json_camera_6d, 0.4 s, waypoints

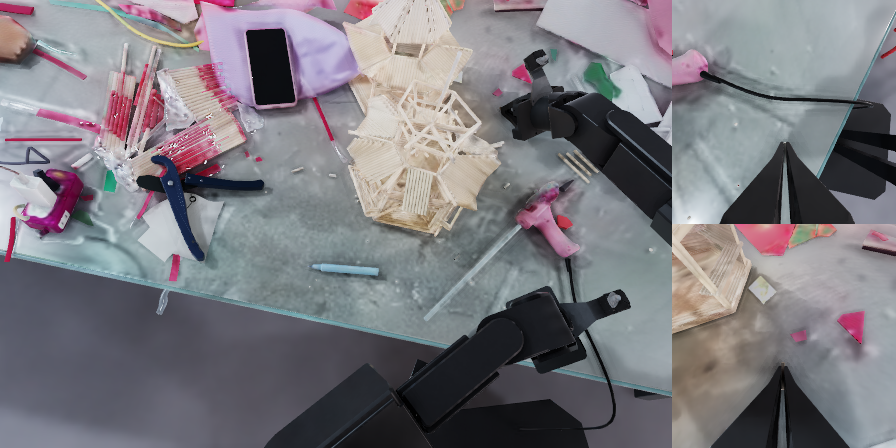R 325 -215 880, -37 -27 89, 88 -40 24, 3. L 321 161 698, 46 23 86, 31 87 -39, 3. Camera 699, 5 -43 -90
{"right": {"position": [0.325, -0.215, 0.880], "rotation": [-0.294, -0.874, -0.388, 0.881, -0.405, 0.243], "gripper": 0.003}, "left": {"position": [0.321, 0.161, 0.698], "rotation": [0.833, -0.447, -0.327, 0.310, 0.866, -0.392], "gripper": 0.003}}

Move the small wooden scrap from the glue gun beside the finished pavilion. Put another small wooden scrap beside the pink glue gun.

{"right": {"position": [0.325, -0.218, 0.879], "rotation": [-0.296, -0.872, -0.390, 0.880, -0.408, 0.244], "gripper": 0.000}, "left": {"position": [0.320, 0.161, 0.698], "rotation": [0.827, -0.456, -0.328, 0.320, 0.862, -0.392], "gripper": 0.000}}
